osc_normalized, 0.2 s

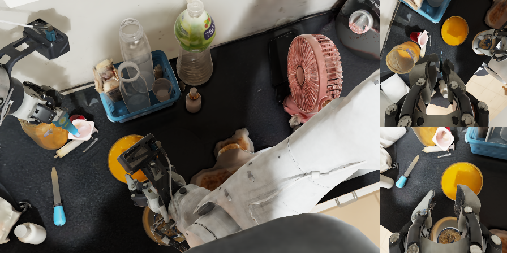R 386 53 110, 70 44 -57, 39 -90 -22, 32. L 502 143 238, 4 -37 -93, -82 -54 18, 6. Camera 178 15 896, 31 -11 -94, -34 -94 0

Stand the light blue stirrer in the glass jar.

[-0.020, 0.104, -0.032, 0.024, 0.122, -0.051, 0.45, 0.063, 0.119, 0.094, 0.068, -0.105, -0.009, 1.00]
